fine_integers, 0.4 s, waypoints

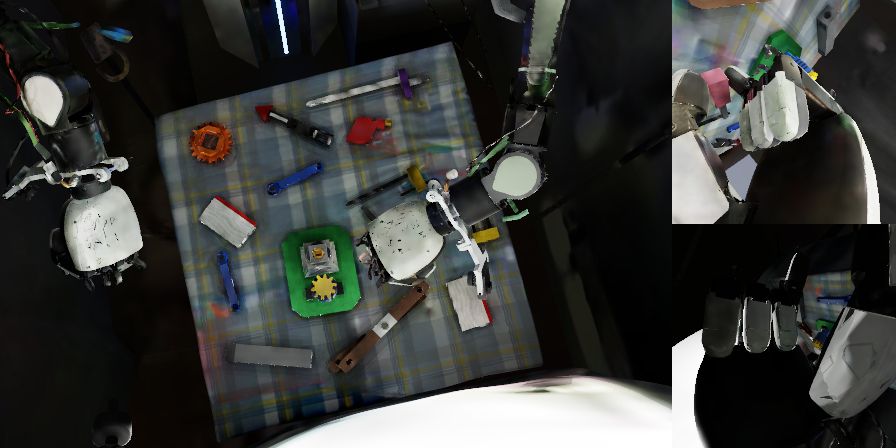R 424 -334 130, -9 -1 -100, -98 -16 9, 47, tips 38 112 73, 40 40 80, 22 77 8, 37 76 -6, 51 75 -20. L 515 84 31, -38 -15 -91, 34 -94 2, 17, tips 45 -90 66, 42 -45 68, 27 -70 9, 41 -69 -5, 55 -66 -17. Camera 666 -52 1104, -19 5 -98, 23 97 0
42383,-33401,12989,23461,-19954,-959,4701,3815,11166,7291,4014,3994,7952,2175,7736,752,3742,7588,-553,5115,7499,-1957,51511,8364,3133,29443,5120,-6261,1701,4513,-8980,6591,4228,-4526,6794,2662,-7010,861,4114,-6861,-494,5500,-6619,-1737

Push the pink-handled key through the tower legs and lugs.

42392,-33421,12993,23442,-19974,-945,5237,3826,11096,7284,4015,4018,7947,2175,7736,752,3742,7588,-553,5115,7499,-1958,54484,6603,5124,26808,9785,-5368,0,4513,-9030,6605,4229,-4483,6809,2663,-7010,862,4114,-6861,-494,5500,-6619,-1737
